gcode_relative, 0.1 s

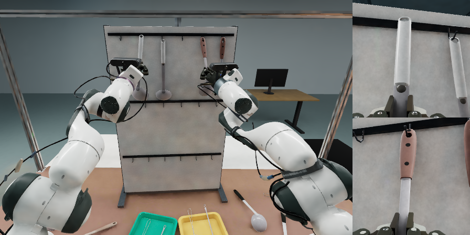R 636 -142 897, 92 29 25, 30 -95 0, 14. L 602 195 925, 94 -15 29, -15 -99 -1, 19. Camera -394 -2 1057, 92 1 -38, 2 -100 0

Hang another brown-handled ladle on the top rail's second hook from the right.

T1 G91 G1 X-0.1 Y0.1 Z-2.4 A0.0 B0.0 C0.0 S0.2
T2 G91 G1 X0.6 Y0.1 Z-0.2 A0.0 B-0.2 C0.3 S0.2
